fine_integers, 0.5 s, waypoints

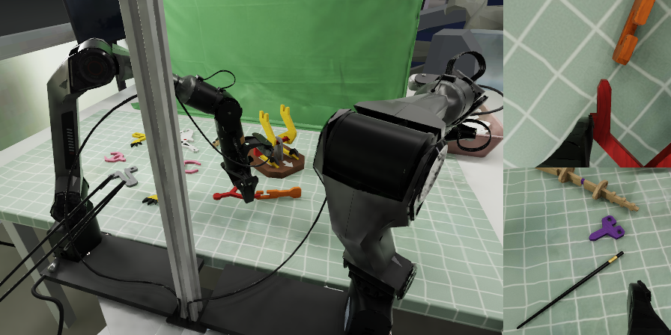R 279 -368 227, 74 -7 -66, -9 -100 1, 23. L 229 4 55, 10 -16 -98, -76 -65 3, 73. Camera -390 -207 531, 81 25 -54, 29 -96 0
27938,-36827,22673,28231,-1256,12694,2328,22867,366,5477,27489,-12695,2411,7300

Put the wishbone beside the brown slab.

27934,-36836,22671,28237,-1245,12689,2312,25968,2819,5746,29978,-6781,2765,3274
